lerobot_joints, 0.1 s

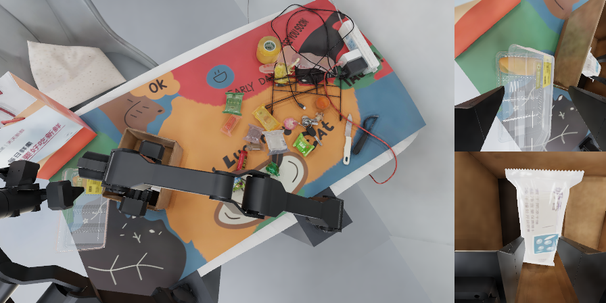R joints 49 139 129 -72 0 4, 328 154 59, 10 10 -99, 72 -69 0, 38. L joints 24 125 117 -87 22 50, 391 334 119, 6 -38 -92, -44 -84 31, 86. Camera 153 1 751, 19 -11 -98, -50 -87 0
{"right_j1.pos": 49.4, "right_j2.pos": 139.4, "right_j3.pos": 129.4, "right_j4.pos": -72.0, "right_j5.pos": 0.2, "right_j6.pos": 3.6, "right_grip.pos": 44, "left_j1.pos": 23.9, "left_j2.pos": 125.4, "left_j3.pos": 116.8, "left_j4.pos": -87.3, "left_j5.pos": 21.7, "left_j6.pos": 50.4, "left_grip.pos": 100}

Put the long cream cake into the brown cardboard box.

{"right_j1.pos": 49.4, "right_j2.pos": 140.3, "right_j3.pos": 129.3, "right_j4.pos": -71.7, "right_j5.pos": 0.2, "right_j6.pos": 3.6, "right_grip.pos": 43, "left_j1.pos": 23.9, "left_j2.pos": 125.4, "left_j3.pos": 116.8, "left_j4.pos": -87.3, "left_j5.pos": 21.7, "left_j6.pos": 50.4, "left_grip.pos": 100}
